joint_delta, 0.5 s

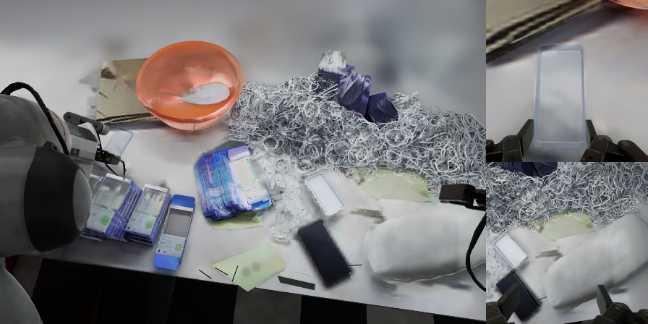R joints 15 -48 -20 -154 -22 126 18, 398 -361 346, 33 -5 -94, -17 -99 0, 88. L joints -5 30 24 -125 -75 155 96, 567 505 29, 38 -12 -92, -24 -97 3, 63. Camera 152 30 898, 46 6 -89, 12 -99 0

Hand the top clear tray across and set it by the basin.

R501500500500500500500499 L506520492512472516530499
